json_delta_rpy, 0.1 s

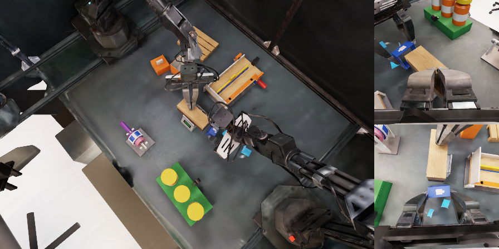R 17 -97 52, -11 62 -78, 99 17 0, 47. L 4 8 97, -53 -63 -56, -77 64 0, 0. Camera -187 -190 793, 19 22 -96, 74 -67 -1

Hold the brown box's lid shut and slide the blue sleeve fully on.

{"right": {"grip": 0.05}}
